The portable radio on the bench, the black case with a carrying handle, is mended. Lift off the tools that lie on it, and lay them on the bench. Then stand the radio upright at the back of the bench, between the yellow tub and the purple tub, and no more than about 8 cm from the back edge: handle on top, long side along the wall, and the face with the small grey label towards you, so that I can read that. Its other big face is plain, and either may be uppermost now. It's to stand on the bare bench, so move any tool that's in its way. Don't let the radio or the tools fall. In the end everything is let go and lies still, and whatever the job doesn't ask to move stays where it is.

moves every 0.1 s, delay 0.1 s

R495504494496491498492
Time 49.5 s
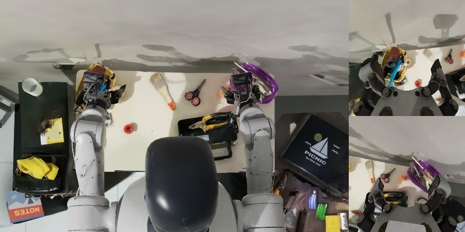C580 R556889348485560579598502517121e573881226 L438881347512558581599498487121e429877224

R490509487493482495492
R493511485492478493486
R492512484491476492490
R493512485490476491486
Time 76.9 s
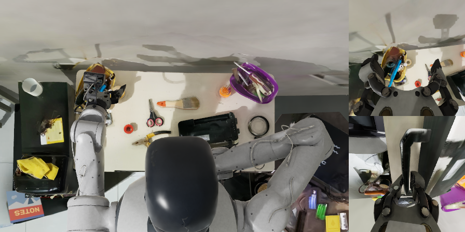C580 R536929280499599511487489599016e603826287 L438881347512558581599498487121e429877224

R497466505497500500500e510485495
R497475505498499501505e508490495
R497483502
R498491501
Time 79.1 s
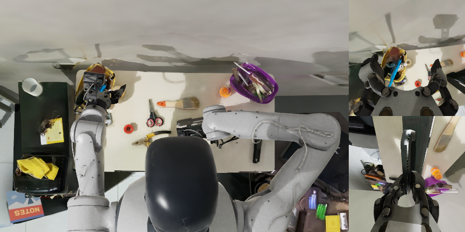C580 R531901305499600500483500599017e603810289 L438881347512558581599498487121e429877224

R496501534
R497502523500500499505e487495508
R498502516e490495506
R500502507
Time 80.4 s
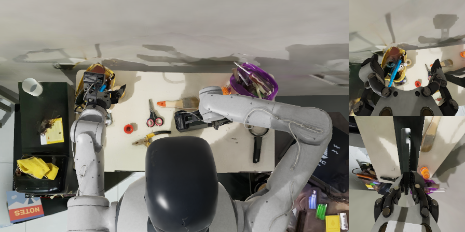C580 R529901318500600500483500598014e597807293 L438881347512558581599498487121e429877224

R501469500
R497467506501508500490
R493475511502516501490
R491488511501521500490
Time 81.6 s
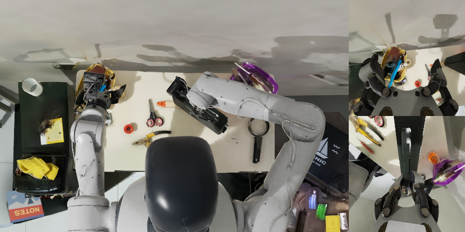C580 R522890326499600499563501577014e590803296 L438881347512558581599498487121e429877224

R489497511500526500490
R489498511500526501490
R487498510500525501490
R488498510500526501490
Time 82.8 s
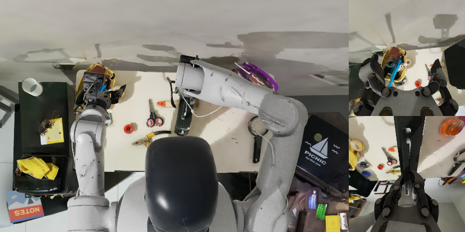C580 R509891335495600498598505479014e573793300 L438881347512558581599498487121e429877224

R493495520503536498490e470481497
R492496518502535498490e471486497
R491497516502533499490
R490497515502530499490
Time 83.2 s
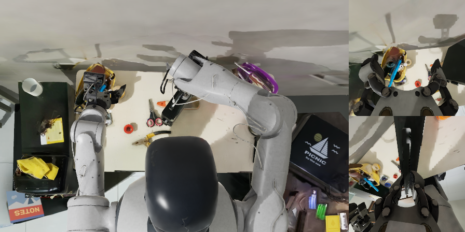C580 R506890341496600501578504437014e562786299 L438881347512558581599498487121e429877224

R491497513501526499490
R491497513501525500490e475494496
R491498513502526500490e508523508
R492497513502526499490
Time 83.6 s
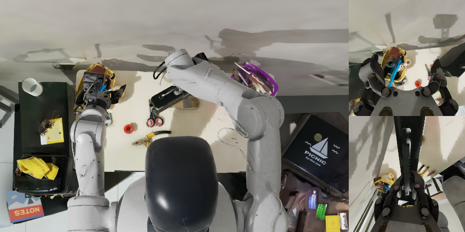C580 R502890345499600504547504412014e555787299 L438881347512558581599498487121e429877224

R488498510499530503490e541590517
R486499507497533505490e520574510
R489500509497534505490e502551503
R492502520498520504490
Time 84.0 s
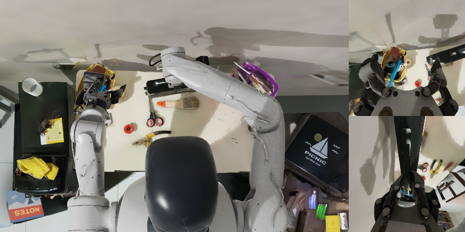C580 R499889350502600507510506401014e562808304 L438881347512558581599498487121e429877224

R492501532499509502490
R496507528500505501490e475519498
R496514515e484523497
R495522502
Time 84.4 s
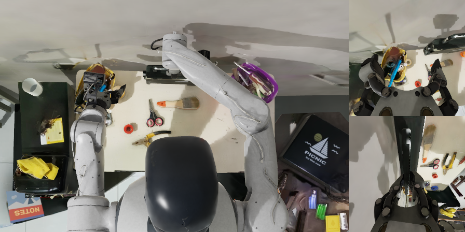C580 R499892361502600506497506400014e555816303 L438881347512558581599498487121e429877224

R495522499
R497517499
R498512499
R498505500
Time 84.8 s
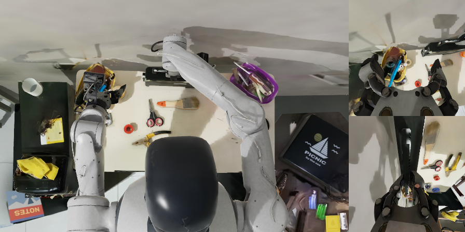C580 R498900361500600505496505400014e552822302 L438881347512558581599498487121e429877224

R498502499e499507499
R498502498e500507499
R498502497
R498502498
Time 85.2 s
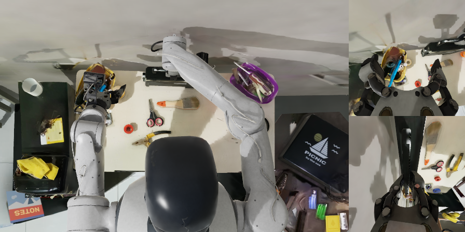C580 R498900362501600506496506400014e552824302 L438881347512558581599498487121e429877224

R498502498
R498502498
R498502497
R498502497
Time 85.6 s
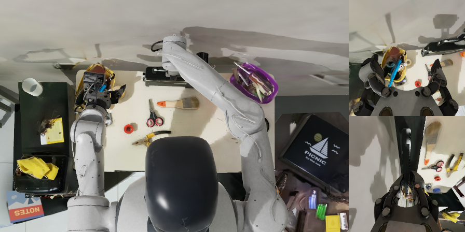C580 R498900362501600506496506400014e552824302 L438881347512558581599498487121e429877224

R498502498
R498502498
R498502497
R498502497
R498502498500499500527
R498502498500499500527
R498502498499500500521
R498501498499500501505
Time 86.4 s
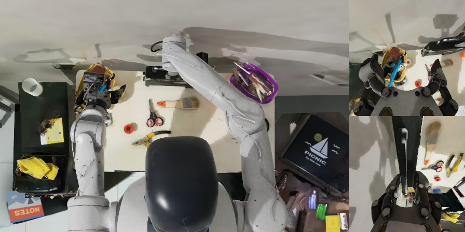C580 R498900361501600506496506400037e552824302 L438881347512558581599498487121e429877224

R499501498
hold
hold
R499484500
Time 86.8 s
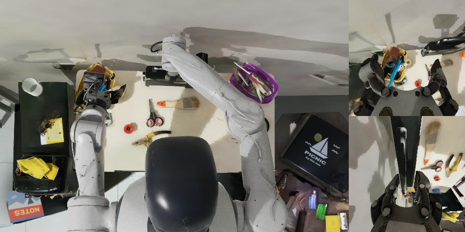C580 R498900361501600505497505400040e552823302 L438881347512558581599498487121e429877224

R499467500
R499462487
R499469472
R500482469
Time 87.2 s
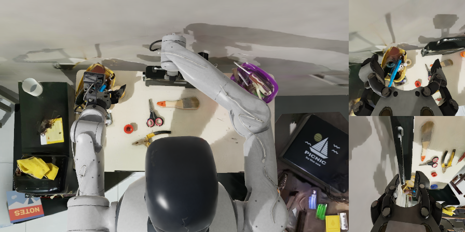C580 R497890357500600505496505400040e556820303 L438881347512558581599498487121e429877224

R501490474
R501496481
R500497487
R501498494
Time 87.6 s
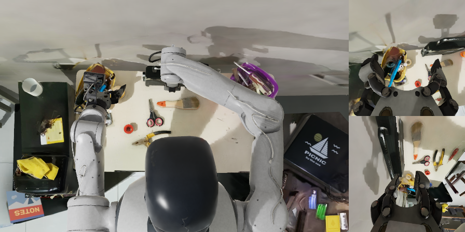C580 R497886347500600505496505400040e564818303 L438881347512558581599498487121e429877224

R501498498
hold
hold
hold
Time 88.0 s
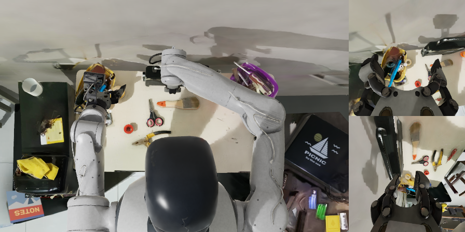C580 R497886346500600505497505400040e565818303 L438881347512558581599498487121e429877224

hold
hold
hold
hold
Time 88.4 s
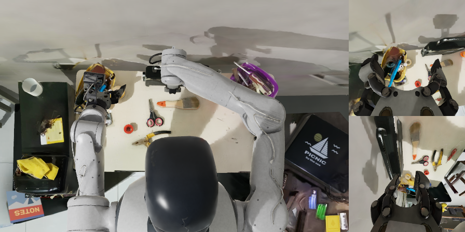C580 R497886346500600505497505400040e565818303 L438881347512558581599498487121e429877224

hold
hold
hold
hold
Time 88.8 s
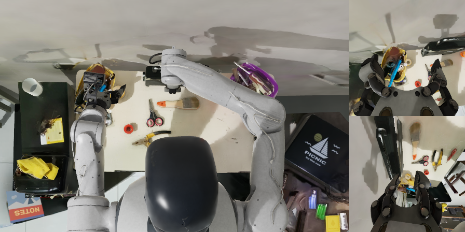C580 R497886346500600505496505400040e565818303 L438881347512558581599498487121e429877224

hold
hold
hold
hold
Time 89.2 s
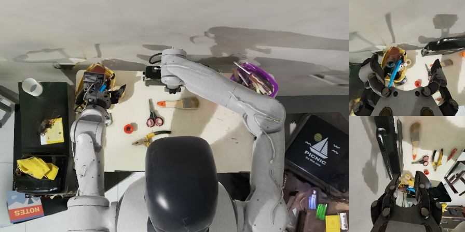C580 R497886346500600505496505400040e565818303 L438881347512558581599498487121e429877224

done
